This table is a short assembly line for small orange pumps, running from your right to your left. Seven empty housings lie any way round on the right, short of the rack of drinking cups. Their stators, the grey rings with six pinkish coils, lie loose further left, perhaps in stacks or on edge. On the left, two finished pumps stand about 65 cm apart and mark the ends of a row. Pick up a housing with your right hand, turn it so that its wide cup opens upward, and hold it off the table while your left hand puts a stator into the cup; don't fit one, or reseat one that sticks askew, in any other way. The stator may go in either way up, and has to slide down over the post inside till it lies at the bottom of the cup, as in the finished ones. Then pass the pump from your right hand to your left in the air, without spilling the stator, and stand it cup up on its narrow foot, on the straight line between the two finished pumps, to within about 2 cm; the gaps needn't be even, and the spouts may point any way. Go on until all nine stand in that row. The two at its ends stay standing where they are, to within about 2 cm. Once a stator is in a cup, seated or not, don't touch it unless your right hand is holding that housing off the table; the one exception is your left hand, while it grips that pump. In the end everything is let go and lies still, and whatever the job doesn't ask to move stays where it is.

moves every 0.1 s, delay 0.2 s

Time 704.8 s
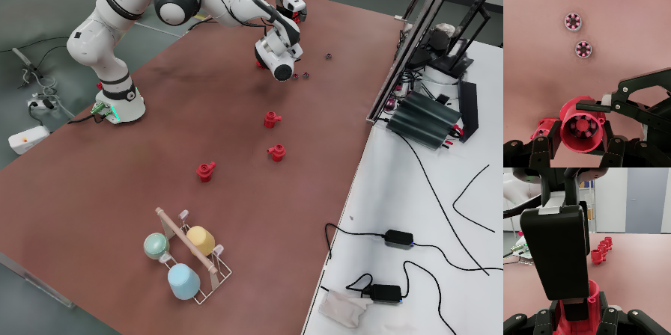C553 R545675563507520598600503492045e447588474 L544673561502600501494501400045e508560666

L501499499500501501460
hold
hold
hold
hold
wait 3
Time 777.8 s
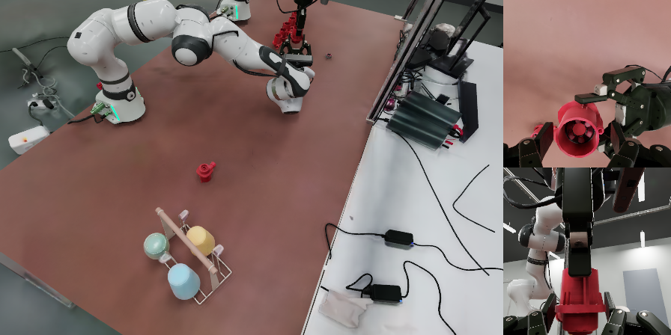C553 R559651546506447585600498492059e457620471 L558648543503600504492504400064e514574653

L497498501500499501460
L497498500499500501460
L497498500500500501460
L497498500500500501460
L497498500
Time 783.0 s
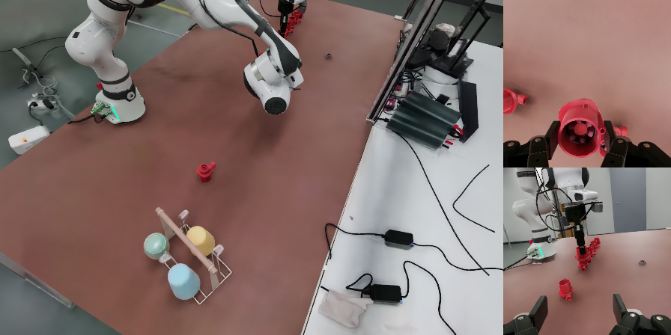C553 R538661500513519597598512485077e437576462 L548678594501600503492503400049e504549684

R486503485488501508500 L486516534496498501490
R485503484488501508500 L487518535496498501490
R484504482486501508500 L488519536496498501490
R483506479485501509500 L488522537495499501490
R480507474482501509500 L490528537496499501490
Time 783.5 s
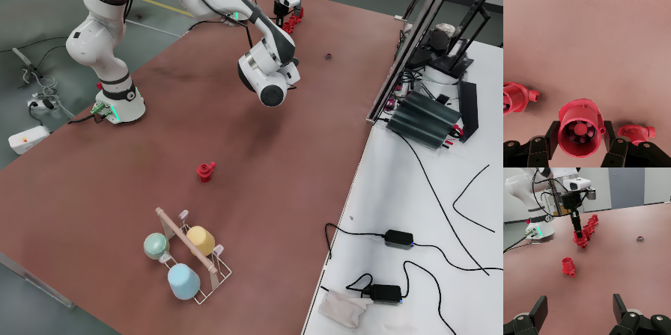C553 R533664492512536592597515481077e432570464 L544687605501600502492502400049e503548688

R477507470479502510500 L491532536496498501490
R482504477484502509500 L493524527497498501490
R480503476483502509500 L496525519497498501490
R478505473481502510500 L499527512497498500490
R483506479484502508500 L500522507497498500490
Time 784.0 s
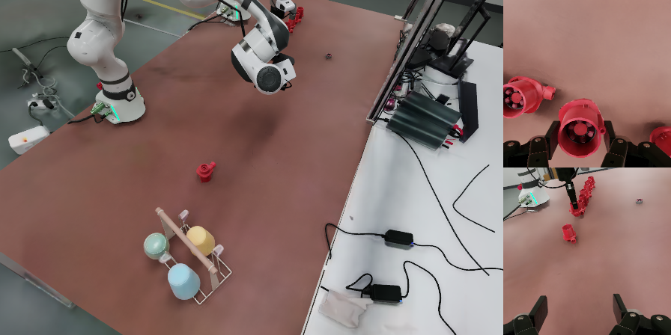C553 R526668481509557582596518477077e426565466 L542697617500600500491500400049e503548688

R481505477483503508500 L501523505
R479507474481503509500 L501521504
R483505479485503508500 L501516503
R481504477484503508500 L501512503
R479505472481503509500 L501507502
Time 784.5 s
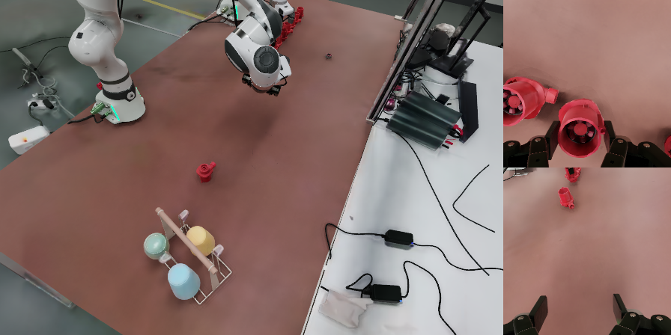C553 R518671470504575566594520472077e420560468 L541704619500600499491499400049e505549685

R484505478485503508500 L501505501
R482504477483503508500 L500504501
R480506473481503508500 L500504501
R484505478484503507500 L500504502
R482504476483504507500 L499503502
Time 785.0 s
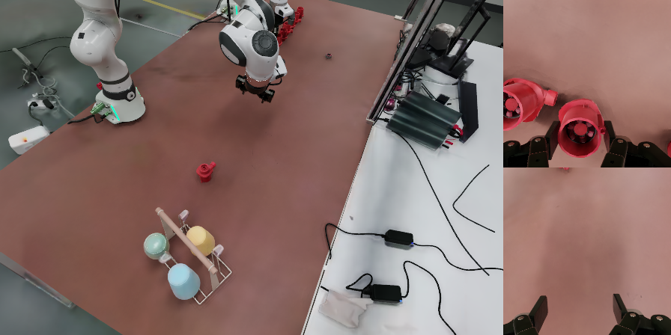C553 R511674460498588548592520467077e416557470 L542705619500600499492499400049e506550684

R479505472481504508500 L498502501
R484504477485504507500 L498501499
R482504475483504507500 L497501499
R480505471481504507500 L497501499
R484504477484503506500 L497501499
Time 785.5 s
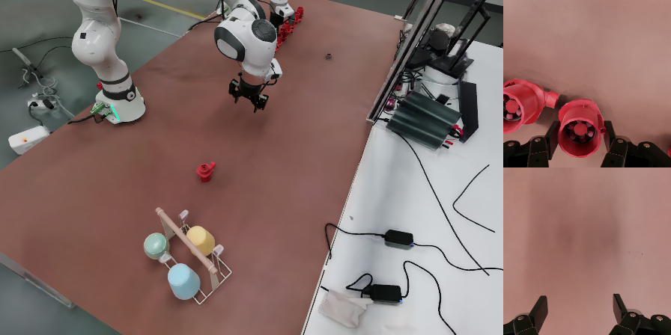C553 R504677449491596528590520462077e412556471 L542706620500600498493498400049e506550684

R482504475483504506500 L497501499
R479505471480504507500 L497501499
R484503476484504506500 L497501499
R482504474482504506500 L497501499
R480504469480504506500 L497501499
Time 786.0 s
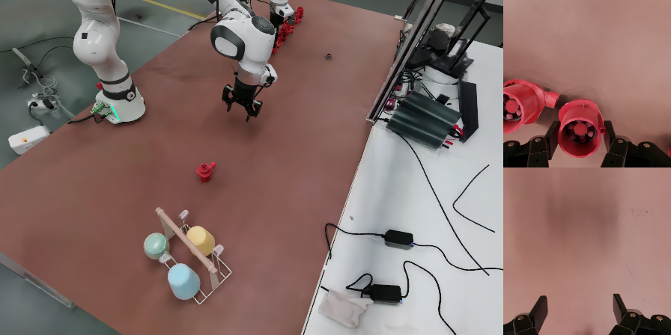C553 R497680438483598505589517457077e411555472 L542706620500600498493498400049e506550684

R485503475483504505500 L497501499
R483504473482504505500 L497500499
R481504469480504506500 L497500499
R485503474483504505500 L497501499
R483505471482504505500 L497501499
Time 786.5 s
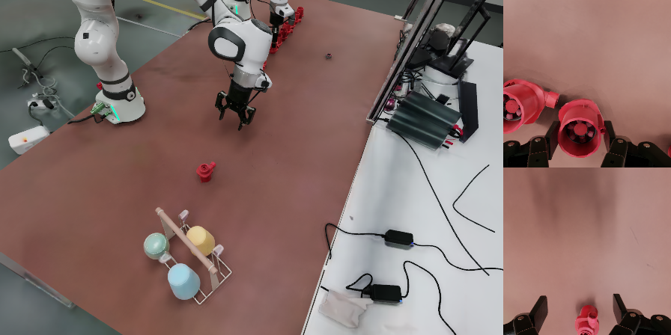C553 R490682428476596484587514453077e411555473 L542706620500600498493498400049e506550684

R482506466479503506500 L497500499
R487505471482503505500 L497501499
R486509469480504506500 L497501499
R486511466479504506500 L497500499
R489510469481504505500 L497501499
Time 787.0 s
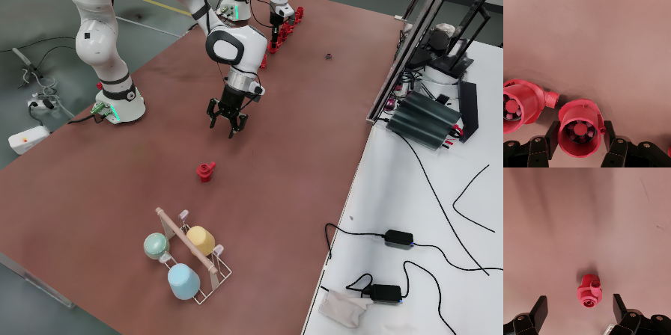C553 R482684418470589465586510450077e411555473 L542706620500600498493498400049e506550684

R490513472482504506500 L497501499
R492514474482503505500 L497500499
R494513475482503505500 L497500499
R495512478483503504500 L497501499
R498508482487503503500 L497501499
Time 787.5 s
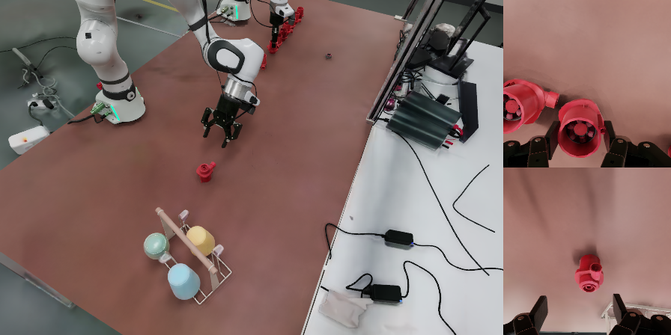C553 R476688410464579450585506448077e416557475 L542706620500600498493498400049e506550684

R501507485489503502500 L497500499
R503505486491503501500 L497500499
R505505486491503501500 L497501499
R506505486491502501500 L497500499
R506506486491502501500 L497500499
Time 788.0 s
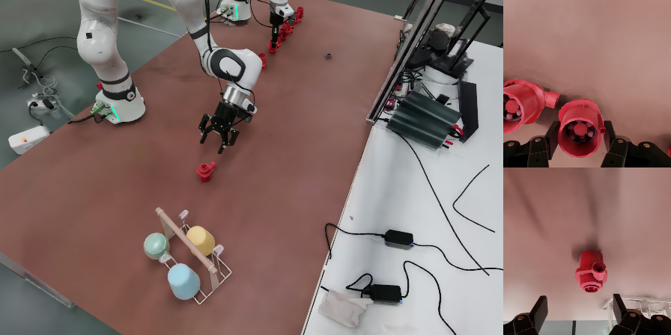C553 R473692407461573443585504447077e421561477 L542706620500600498493498400049e506550684

R507507486491502500500 L497501499
R508506487491502500500 L497501499
R509503488492502500500 L497500499
R510500488493501500500 L497500499
R511498489493501499500 L497500499
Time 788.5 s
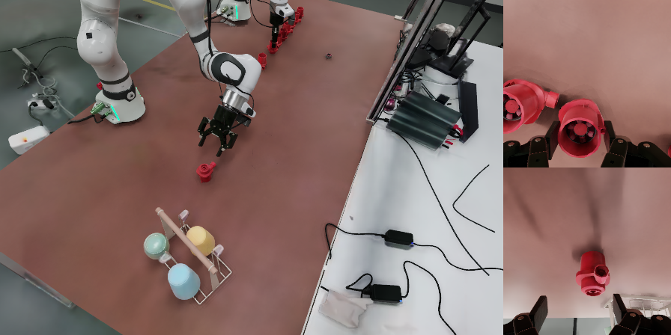C553 R472695406459570441584504446077e424562477 L542706620500600498493498400049e506550684

R510498489494502499500 L497500499
R510498489494502499500 L497500499
R508498490495501500500 L497500499
R505499493496501500500 L497501499
R502500497497501501500 L497501499
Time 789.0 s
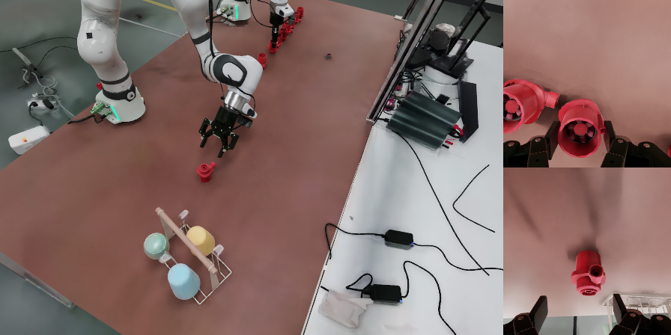C553 R474695405460569440584501446077e426564478 L542706620500600498493498400049e506550684

R499499499 L497500499
R498498501 L497501499
R497497501 L497500499
R498497501 L497500499
R498498501 L497500499
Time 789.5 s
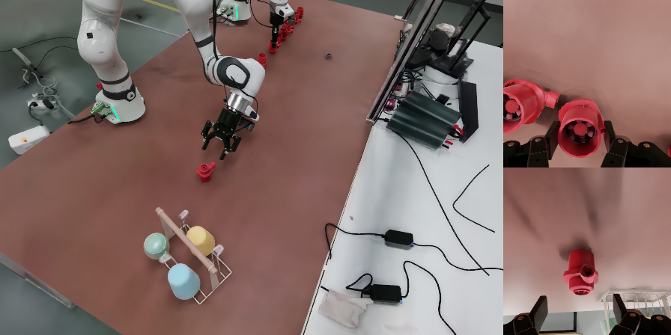C553 R475696403459566437584500445077e428566479 L542706620500600498493498400049e506550684

R498498501 L497501499
R498498502 L497501499
R498498502 L497501499
R499498502 L497501499
R499499502 L497500499
R499499502 L498500499
R498499502 L498501499
R498500502 L497501499
R498500502 L497500499
R497501501 L498501499
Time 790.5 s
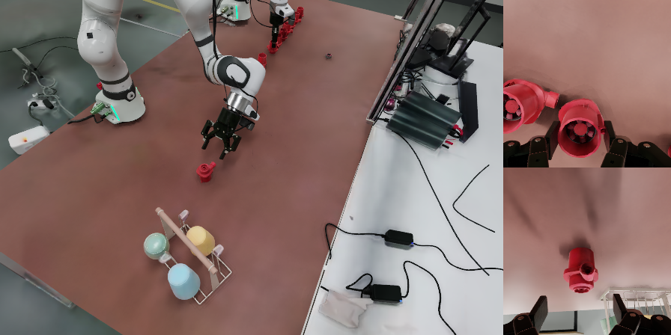C553 R475695403459566437584500445077e428565479 L542706620500600498493498400049e506550684

R498501501 L498500499
R498501501 L498500499
L498500499
L498500499
L498501499
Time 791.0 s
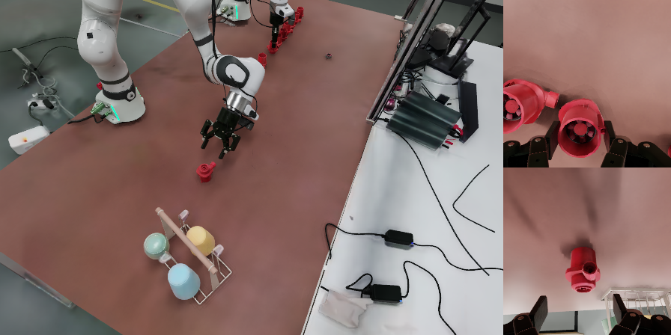C553 R474695403459566438583500445077e427565479 L542706620500600498493498400049e506550684

L498500499
L498500499
L498501499
L498501499
L498501499500500500515
L498501499500500500515
L498500499500500500515
L498500500500500500510
hold
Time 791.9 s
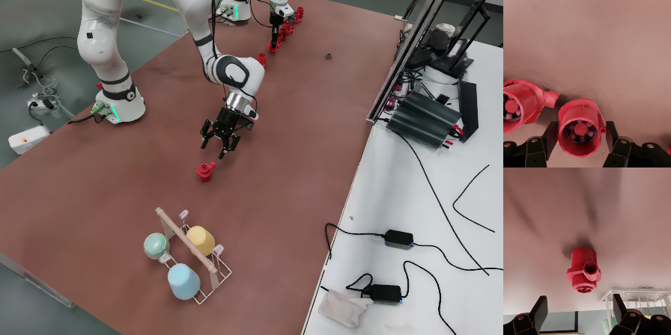C553 R474695403459566438583500445077e427565479 L542706619500600498493498400059e506550684

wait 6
R498512495 L500489500
R495522490501500500500 L501477500
R491530485 L510466500501499500494
R489534480 L520455500501499500494
R490531480 L524454500501499500494
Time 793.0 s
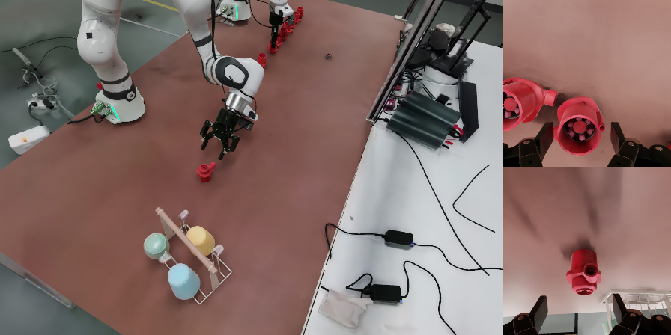C553 R474697403459568439583500445077e428565478 L542705619500600498493498400064e506550684

R492527483 L534462500500499500500
R494523485 L541473501501499500500
R495520487 L547482501
R497515489 L538488500
R498513490 L539493498502500500500
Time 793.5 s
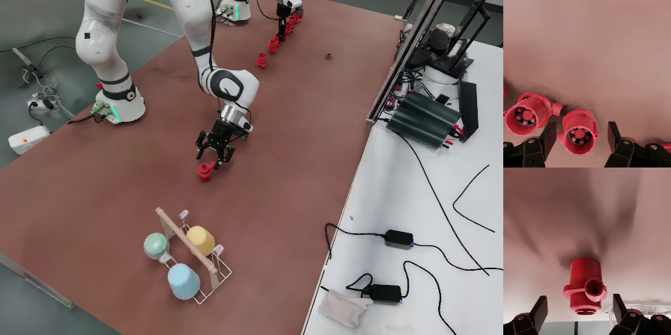C553 R470705397459568440584502445077e431568476 L551694619500600497497497400058e504547691

R498512490 L542497496
R498512490 L548500495503499501500
R498511491 L541502495503500501500
R499510492 L543502494503500501500
R500508493497501499500 L545502494503500501500
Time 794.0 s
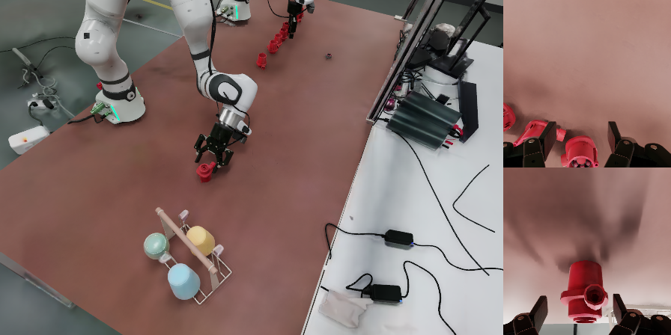C553 R468707396459568440584503445077e433570475 L565691619501600496500496400058e508548690

R500508494497501499500 L550501494503499501500
R500507494497501499500 L541500495
R500507494497501499500 L543500495
R500507495 L544500494502500501500
R501505495 L549499494
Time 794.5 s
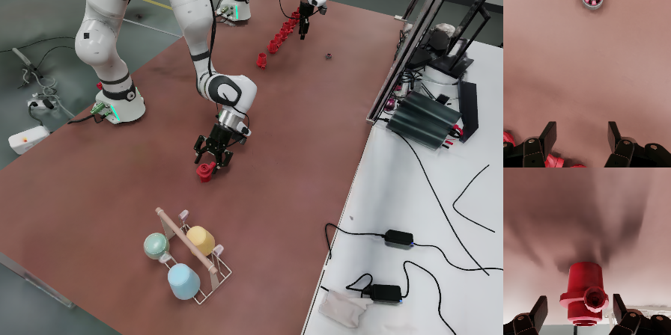C553 R468708395459568440584502445077e433570475 L580691618501600498503497400058e514551685

R502502497 L540500495502500501500
R504499498 L542500495502499502500
R504497500 L544501494
R503497501 L550500493502499502500
R501497501 L542500494
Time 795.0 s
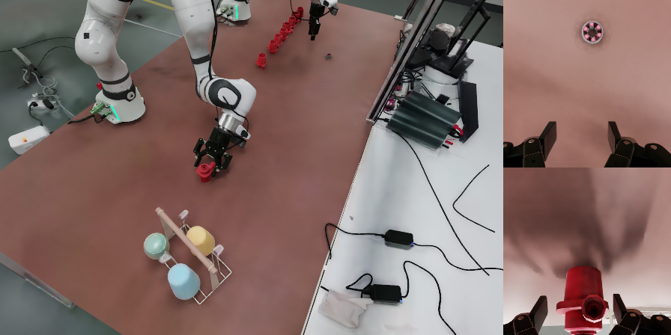C553 R468710394459568439583501444077e435572475 L594691618501600498505498400058e521555681

R499498501 L543501494502499501500
R498499501 L545501493
R497499501 L547501493501499501500
R497499501 L537500495
R497499501500501501460 L534504496
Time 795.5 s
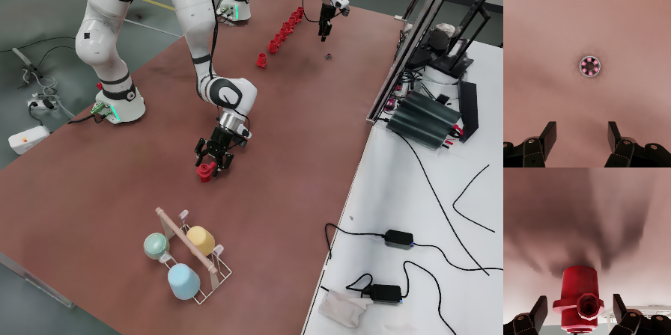C553 R469709394459567438583500445077e435572475 L609691617501600499508499400058e527560678

R497499501500501501460 L529506496502500502500
R497499501501501501460 L528507495
R498500502501501501460 L526506495
R498500502501501500460 L522505496
R499500502501500500460 L516506497
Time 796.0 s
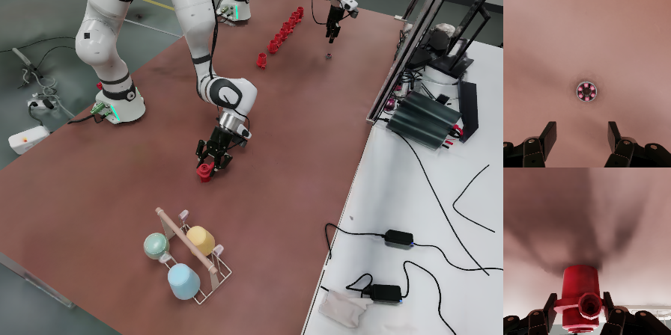C553 R469709393459567438583500445057e435572475 L619693616501600499510499401058e533565675

R499500502501500500460 L511507498
R499500502 L508507499501501501500
R499500502 L507508499
R499500502 L507508499
L508508498
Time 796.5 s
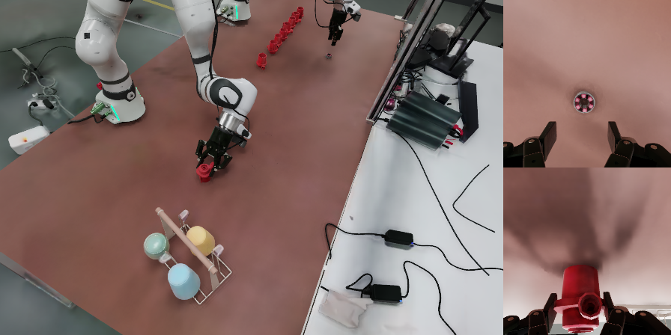C553 R468709393458567438583501445057e435572475 L622696616500600499511499401058e536569673

L509505498
L509503497
L509501497
L508499497
L508499497
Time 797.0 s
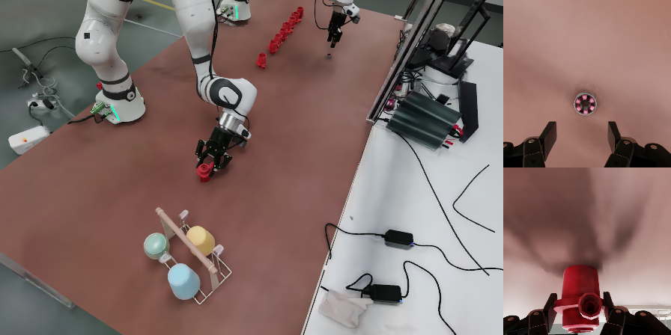C553 R468709394458567438583501445057e435572475 L622698616500600500511500401058e537570673

L508499497
L507499498
L505500499
hold
hold
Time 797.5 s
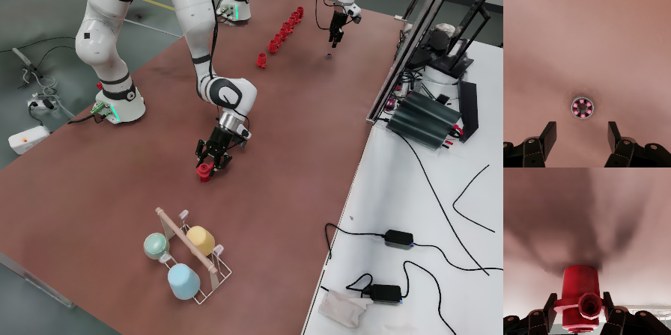C553 R468709394458567438583501445057e435572475 L624698615501600499510499400058e538571672

L498500501
L498499501
L498499501
L498499501
L498499501
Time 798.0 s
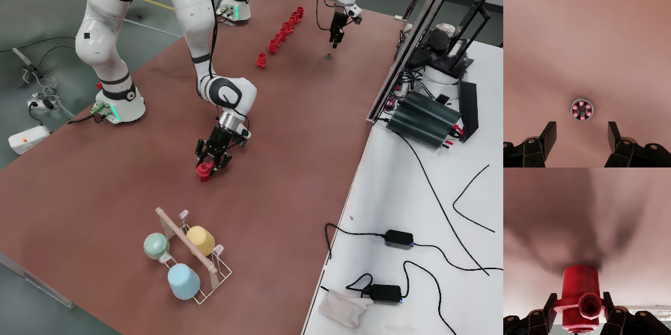C553 R468709394458567439583501445057e434571475 L625699615500600500509500400058e538572672

L499499501
L499499501
L499499501
L498499501
L498499500
L498499500
L498499500
L498499500
L498499500
L498499500
L499499501
hold
L499499501
L499499501
R501490500 L499510502
R501479500 L499521502
R502465502505500498490 L499529502500499500500
R501453505509501497490 L502535500
R499454507511501497490 L505534498
R500456517515501495490 L506531496
R502462527517501495490 L506528495
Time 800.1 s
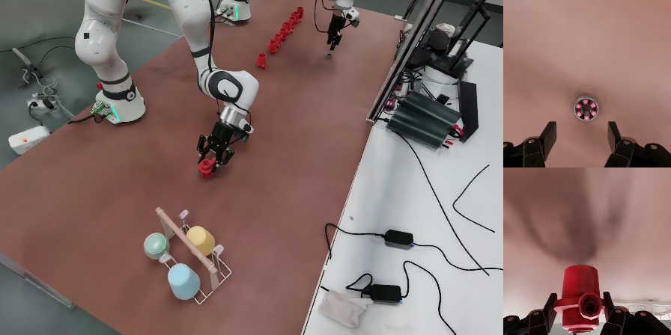C553 R471701394460571442584502445057e429567474 L623704617499600501510501401058e539573671

R503470532517501495490 L506523494
R507476538517501495490 L507521493
R510482542517501495490 L507519493
R511487540516501496490 L507518492
R512488541516500496490 L507515492
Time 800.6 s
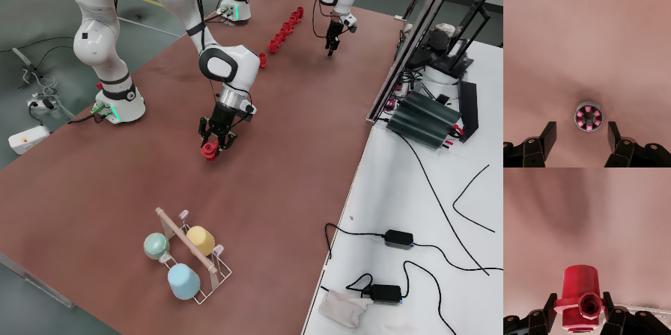C553 R474688403466585459584507446057e414557470 L622711617499600501511501401058e541576669

R513488541517500496490 L507512492
R513489538516501497490 L507510491
R514487538517501497490 L507508491
R516486539517501496490 L507508491
R516487536516501496490 L507508491
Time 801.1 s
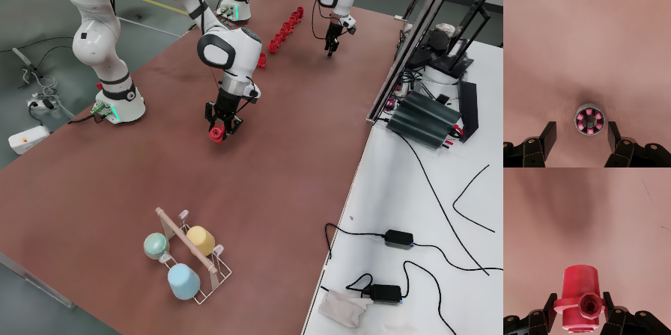C553 R480684419473594480584513448057e407553470 L622713618499600501511502401058e542577669

R517486537516501496490 L506508492
R517486539517501496490 L505507494
R516487537516500497490 L504505497
R517487538516500497490 L503502499
R518487540517500497490 L502499501
